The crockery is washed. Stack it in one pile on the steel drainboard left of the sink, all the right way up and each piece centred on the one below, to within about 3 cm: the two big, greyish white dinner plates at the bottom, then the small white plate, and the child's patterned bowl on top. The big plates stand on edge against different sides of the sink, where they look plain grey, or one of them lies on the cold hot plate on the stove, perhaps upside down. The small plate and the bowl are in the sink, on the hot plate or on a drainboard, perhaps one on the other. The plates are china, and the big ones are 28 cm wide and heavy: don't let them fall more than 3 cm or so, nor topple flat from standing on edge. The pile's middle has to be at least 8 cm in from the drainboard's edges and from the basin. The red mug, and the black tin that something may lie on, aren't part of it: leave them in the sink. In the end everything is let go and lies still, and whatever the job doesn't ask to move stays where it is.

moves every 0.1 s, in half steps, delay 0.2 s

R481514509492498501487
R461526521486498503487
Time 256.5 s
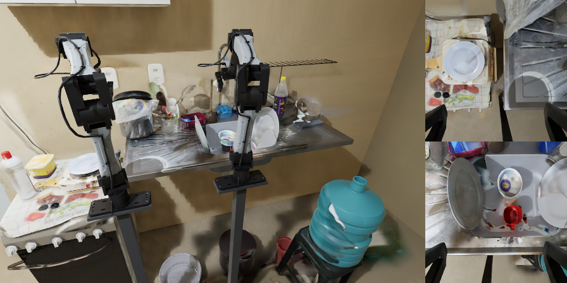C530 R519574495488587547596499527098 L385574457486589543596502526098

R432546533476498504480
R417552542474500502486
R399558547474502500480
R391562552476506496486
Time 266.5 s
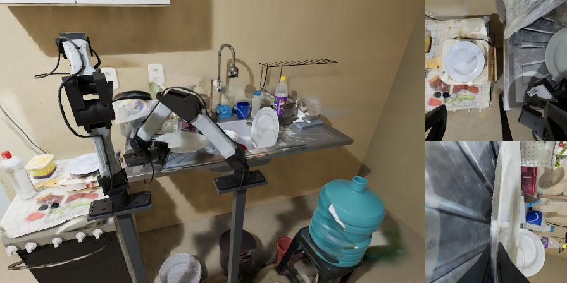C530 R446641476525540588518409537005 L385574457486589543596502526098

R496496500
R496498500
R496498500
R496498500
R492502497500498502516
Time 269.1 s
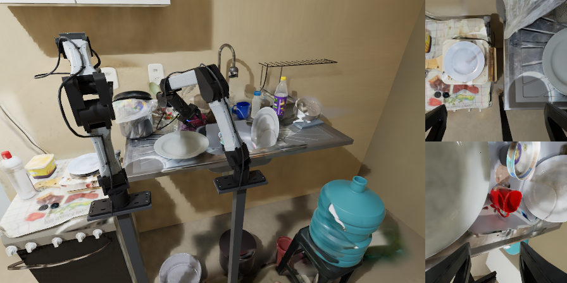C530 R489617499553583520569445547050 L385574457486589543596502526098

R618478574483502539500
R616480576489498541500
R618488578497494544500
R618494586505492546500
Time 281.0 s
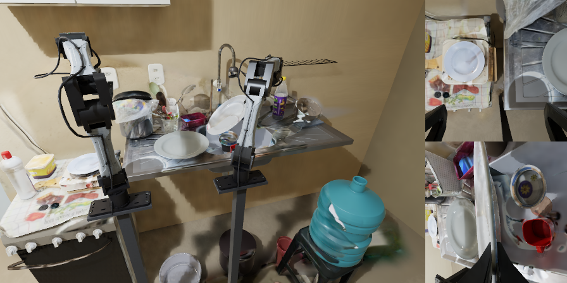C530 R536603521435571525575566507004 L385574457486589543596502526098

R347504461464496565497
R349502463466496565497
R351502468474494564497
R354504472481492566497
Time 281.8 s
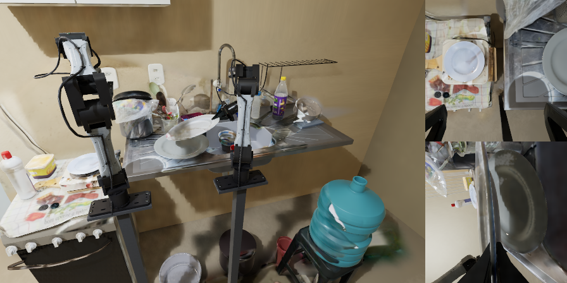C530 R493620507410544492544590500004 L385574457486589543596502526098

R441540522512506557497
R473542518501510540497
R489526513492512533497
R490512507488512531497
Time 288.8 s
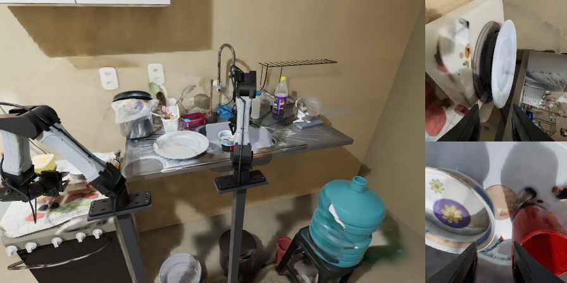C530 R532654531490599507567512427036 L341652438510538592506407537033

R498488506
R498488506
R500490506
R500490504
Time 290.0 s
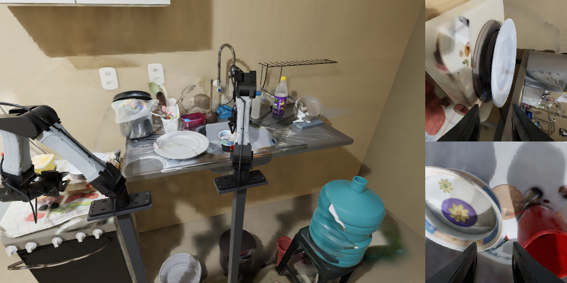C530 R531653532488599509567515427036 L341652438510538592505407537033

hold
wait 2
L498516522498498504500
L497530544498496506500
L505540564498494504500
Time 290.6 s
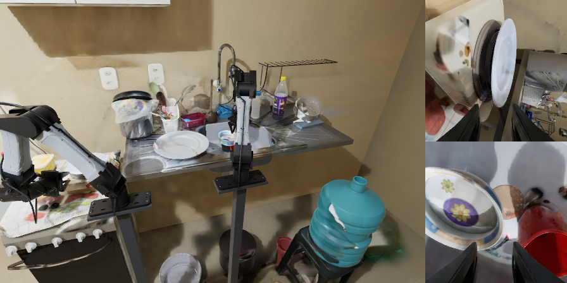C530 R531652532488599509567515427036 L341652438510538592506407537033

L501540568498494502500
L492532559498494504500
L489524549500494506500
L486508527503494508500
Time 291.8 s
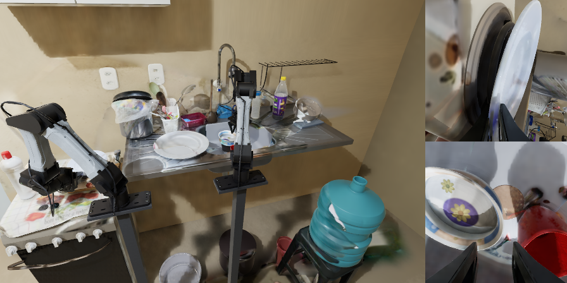C530 R531652532488599509567515427036 L345659453512536593503407536009

L494490498512498505492
L492496497503498508500
L494500494500496506500
L492500495500496506500
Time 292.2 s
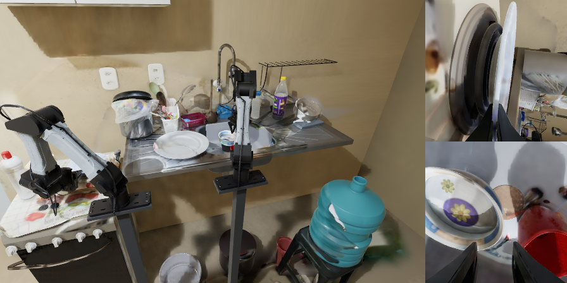C530 R531652532488599509567515427036 L345658454513527595502404527004

L494500494500496506498
L494500494501498508498
L494500494500498506498
L494500494500498506498
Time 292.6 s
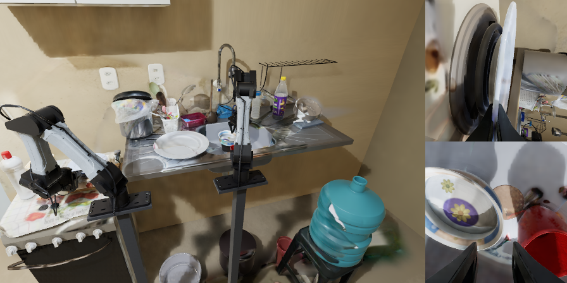C530 R531652532488599509567515427036 L345658454513527595502404527004

L494500494500498506498
L494500496
L494500498
hold
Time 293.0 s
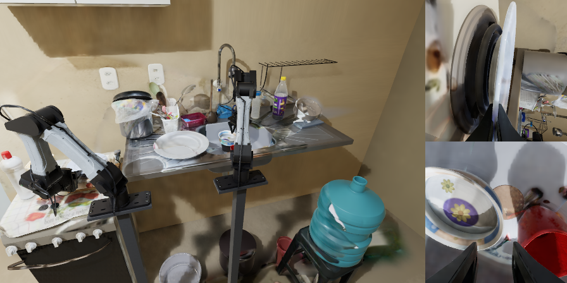C530 R531652532488599509567515427036 L345658453512527596503404527004

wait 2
L514458503508504493498
L532416506517510483498
L547384511510512477498
L557356516504512478498
L594356529496520474498
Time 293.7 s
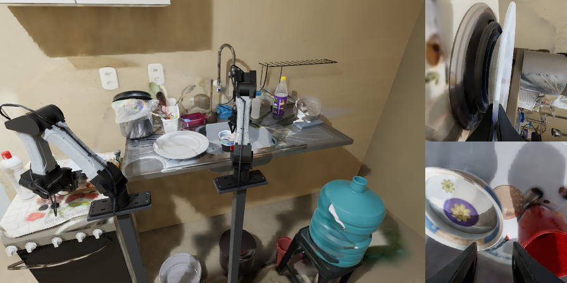C530 R531652532488599509567515427036 L347654452513528595499404528004

L637374544486530467498
L674402552485538455498
L690420547484542449498
L689428537486544445498
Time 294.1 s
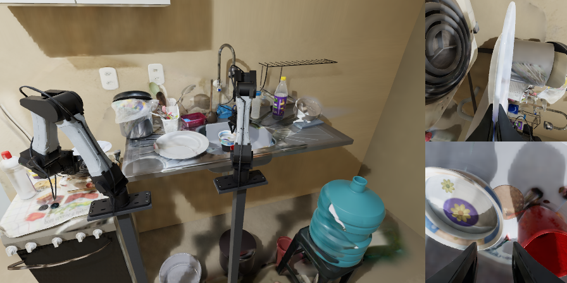C530 R531652532488599509567515427036 L359635459524534591501406535004

L683428533490544445498
L677428536495548456498
L675426536498552466498
L670428544505558480498
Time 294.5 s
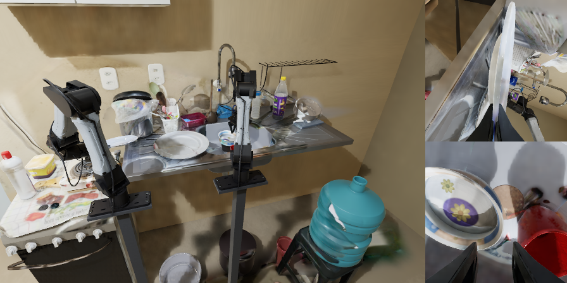C530 R531652532488599509567515427036 L387630466551537578496410544004

L664428549511562491498
L657426561520564501498
L650420574527564508498
L646428586533560510498
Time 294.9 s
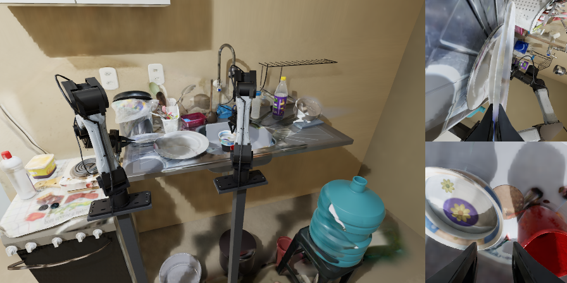C530 R531652532488599509567515427036 L414626473574537556512411543004

L645442594539556509498
L626490577532544506498
L609524560528536502498
L563542536518522495498
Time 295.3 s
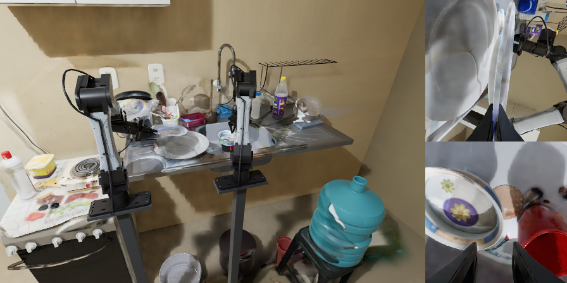C530 R531652532488599509567515427036 L438623485585539535533408523004

L531542520513512489498
L515522513511506487498
L512510505509506487498
L512506503505506488498
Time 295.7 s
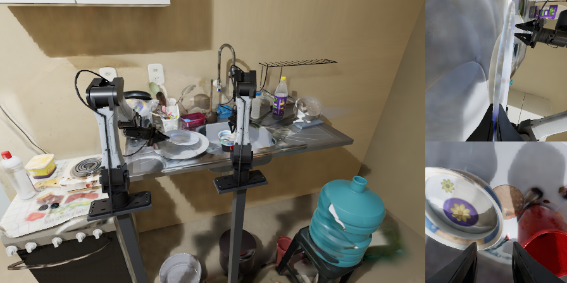C530 R531652532488599509567515427036 L444636488587540529536409518004

L510506501503504490498
L510508497499502492498
L510510493496502494498
L504502502500500498498
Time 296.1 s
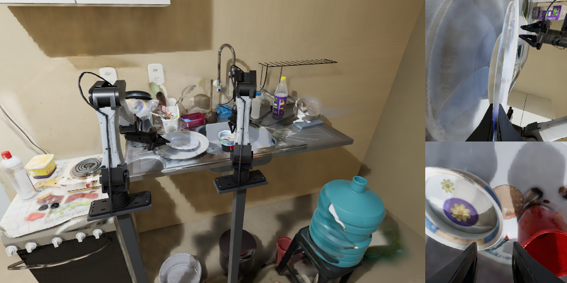C530 R531652532488599509567515427036 L444641488586541530537409518004

L501500508504498502498
L500500506
L502500504
hold
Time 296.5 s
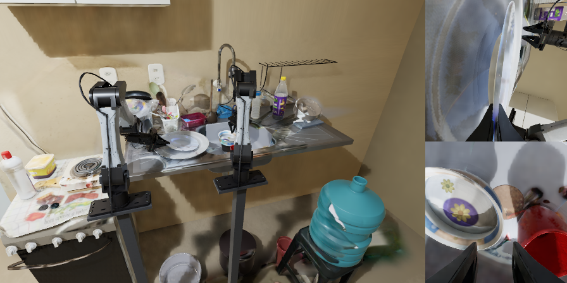C530 R531652532488599509567515427036 L444641489586541531538409516004

hold
hold
L504500500
L504500500
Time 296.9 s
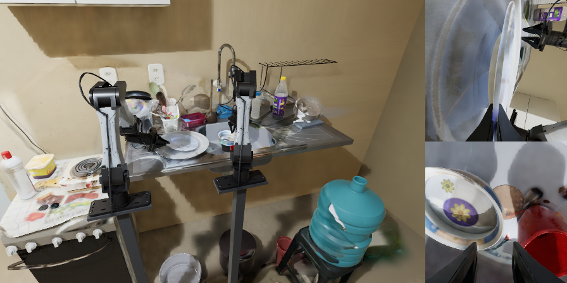C530 R531652532488599509567515427036 L444641489585541532538409515004

hold
hold
hold
hold
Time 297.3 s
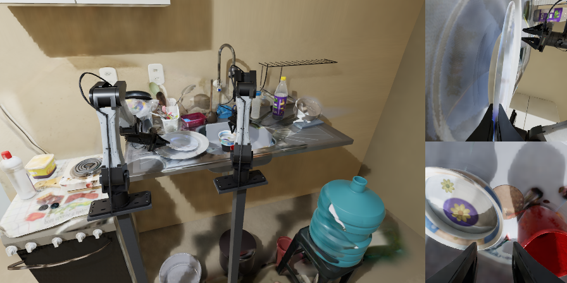C530 R531652532488599509567515427036 L444641490585541532538409517004

R508528503499500492500 L502502494496502500521
R517556507497500484500 L503504490494502498521
R513576509497500486500 L503502490494502498535
R505594508497500492500 L503500488494502496520
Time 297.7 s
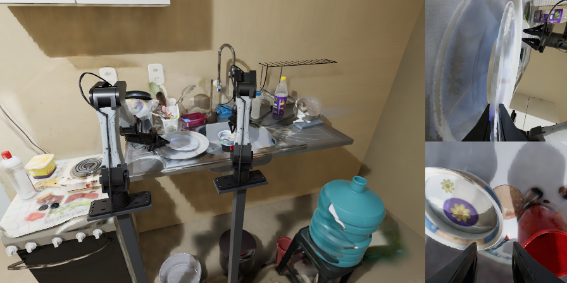C530 R532653532489599509567514427036 L443642490585542532538409517023

R498586506 L503494488496504496526
R494572504 L503488486496504494516
R496552500 L490482477496506496510
R496542496 L478484468492506499500
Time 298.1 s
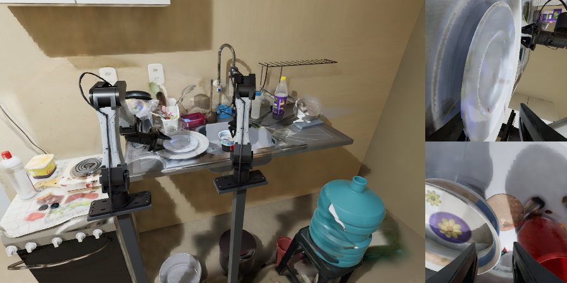C530 R533662534491599509568512427036 L444640490586539532536408516056

R497536490 L459470455492506499500
R497536488494500498500 L446456448494506498500
R497534486494500498500 L438436444496504498500
R499532486494500498500 L440418444498506496500
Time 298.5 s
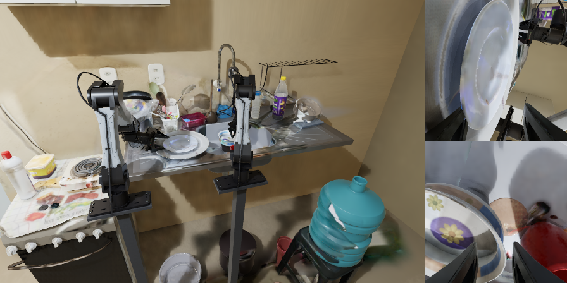C530 R533662535491599510568513428036 L438639486586541531537409519057

R499526488 L446402452502508496500
R499516492 L451396455502508496500
R500508496 L459406463502506496500
R500508496 L468418470504504496500
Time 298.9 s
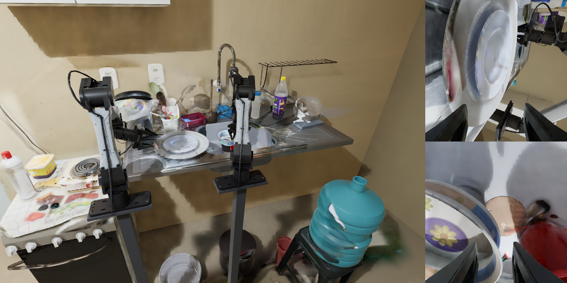C530 R532665533491599508568512428036 L426631483584543532539410519057

R502508496498500498464 L486438475502504494500
R502508496498500498464 L501452480500504494500
R502508496498500498486 L509460483500504494500
R500508496 L509462487502504494500
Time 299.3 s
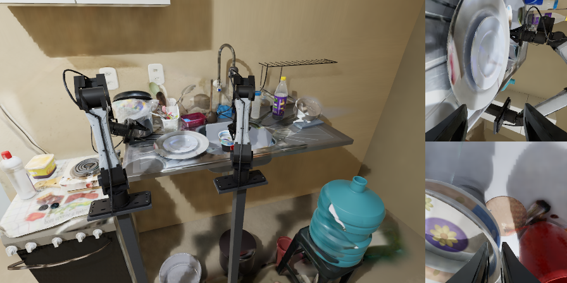C530 R532665533492599508568512428005 L420625481584543532539410518057

R500508496 L507462489
R500506496 L507462491
R500506496 L505466492
R500506496 L505474492
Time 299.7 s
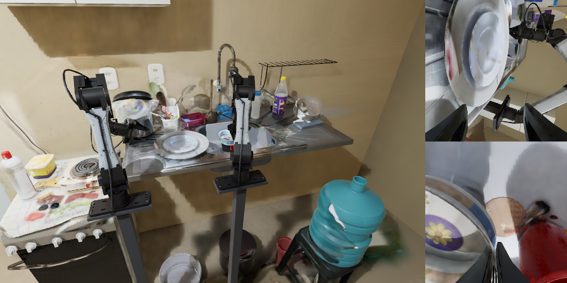C530 R532665533492599508568512428005 L421624480585543531539410517057

R500506496 L506484494498498494500
R500506496 L504492496496498494500
R500506496 L502496500
R500506496
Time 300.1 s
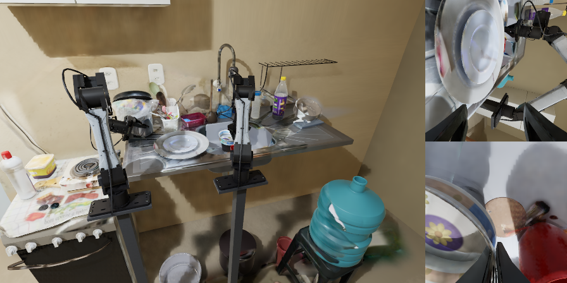C530 R532665533492599508568512428005 L421620479585542531539409516057

R500506496
R500506496
R500506496
R500504496
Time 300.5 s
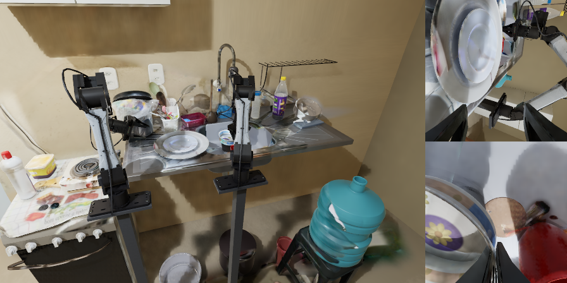C530 R532665533492599508568511428005 L422620479586541531538409516057

R500456506504500500496
R499408516510500499496
R490380503508494499496
R483352487504490502496
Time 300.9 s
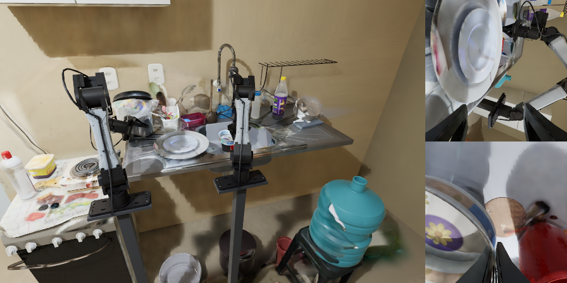C530 R532665533492599508568511428005 L422620479586541531537409518057

R454328473510474501496
R429316463514460503496
R403314455518442503496
R390326444514432503496
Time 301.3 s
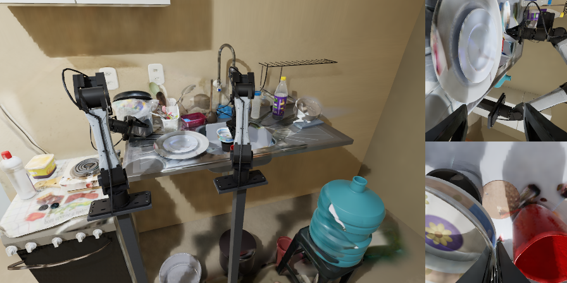C530 R527651529492600505574509434005 L422620479586541531537409518057

R387348432508424503496
R391360428504420502496
R391372432506414502496
R389378438508412503496
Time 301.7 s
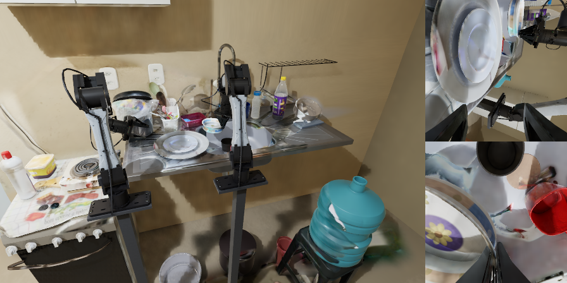C530 R509635520491600502594509466005 L422620479586541531537409518057

R385390438508410503496
R385400440508410505496
R382422444513410509496
R380446450515412511496
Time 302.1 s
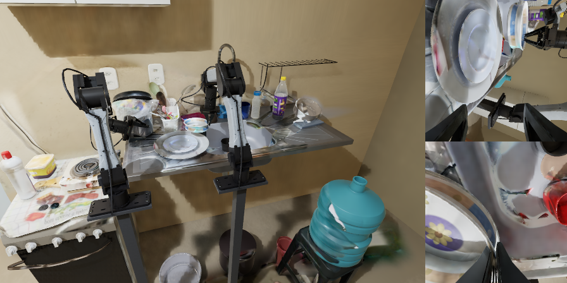C530 R489626512492600497599508512005 L421620479586541531537409517057

R397488461515428511496
R414516476515444511496
R452538495513470511496
R480548507509490509496
